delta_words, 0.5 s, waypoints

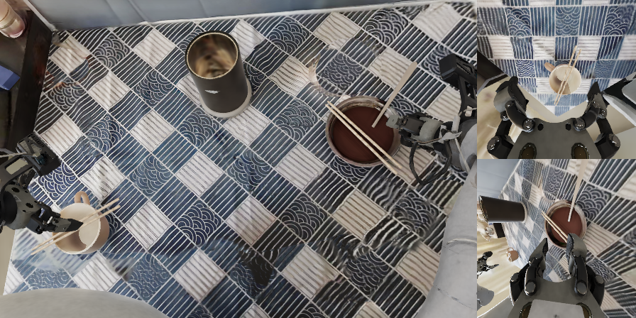R 191 738 281, -43 73 52, 79 58 -17, 36. L -435 715 154, 23 93 29, 74 2 -67, 121. Camera 867, -13 95 29, 99 14 0

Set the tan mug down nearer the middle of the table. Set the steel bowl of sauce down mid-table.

R right 31 down 20 near 7 tipnear 4 cw 1 tipleft 4 close 3 L left 1 down 21 near 34 tipnear 5 cw 5 tipleft 3
